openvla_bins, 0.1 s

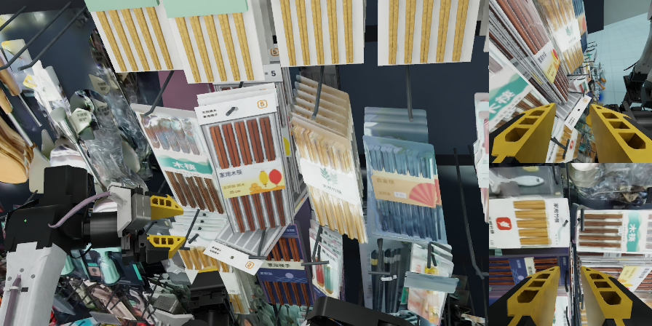R -56 206 878, -1 -67 74, -19 -72 -66, 28. L -110 101 791, 98 -4 21, 14 85 -50, 44. Camera 1743, -18 -72 -67

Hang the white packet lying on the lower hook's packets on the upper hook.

128 127 129 128 128 128 75 128 128 128 128 128 128 121
